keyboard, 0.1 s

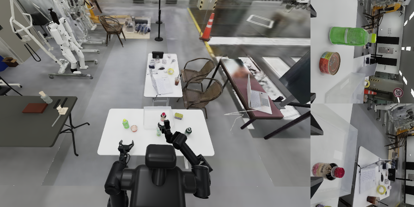R 88 1060 598, -19 42 89, 98 0 21, 67. L -266 1214 493, 7 9 99, 99 -9 -6, 107. Camera 1290, 1 78 62, 100 -1 0

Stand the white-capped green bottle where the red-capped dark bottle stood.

R> a5 f6 s16
